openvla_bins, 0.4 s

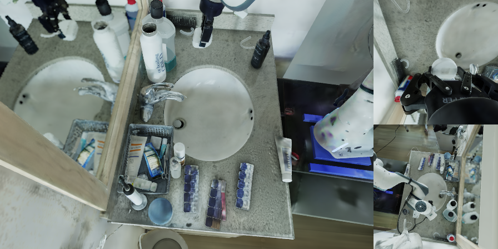R 57 -313 861, -16 46 87, -8 88 -48, 80. Camera 788, 0 -46 -89

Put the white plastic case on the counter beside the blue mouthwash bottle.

115 121 182 125 129 130 114
